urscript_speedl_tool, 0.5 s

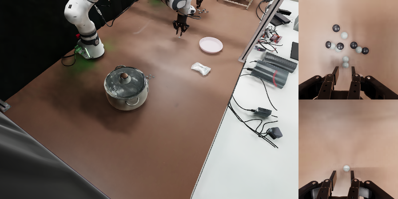R 252 816 1181, 0 100 -1, 83 -1 -55, 34. L 487 819 1621, 0 100 1, -57 1 -82, 32. Camera 855, 0 84 54, 100 0 0

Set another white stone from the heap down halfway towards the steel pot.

speedl(in_tool([0.000, 0.000, 0.002, 0.00, 0.00, 0.00]), a=5) # right
rq_move(158) # right
speedl(in_tool([0.000, -0.001, 0.000, 0.00, 0.00, 0.00]), a=5) # left
rq_move(165) # left
